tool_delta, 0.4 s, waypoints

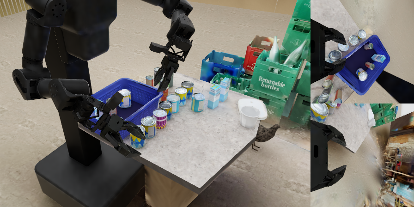R -38 662 677, 80 58 -14, -14 -4 -99, 82. L 9 661 1087, -44 89 -12, -25 1 97, 58. Camera 865, 0 57 82, 100 0 0

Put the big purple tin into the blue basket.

R504410502533491463501 L475568486510504484511
